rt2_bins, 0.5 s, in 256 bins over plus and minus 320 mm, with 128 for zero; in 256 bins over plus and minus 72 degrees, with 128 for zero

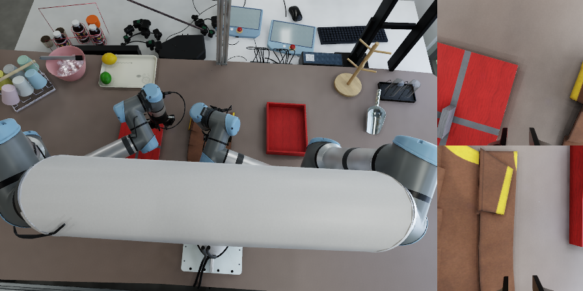R 427 -26 116, -1 -37 -93, -2 -93 37, 34. L 489 269 125, 0 0 -100, 24 -97 0, 30. Camera -140 -2 1443, 39 0 -92, 4 -100 2

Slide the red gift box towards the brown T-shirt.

0 148 70 133 154 128 128 127 114 104 120 128 128 115 167
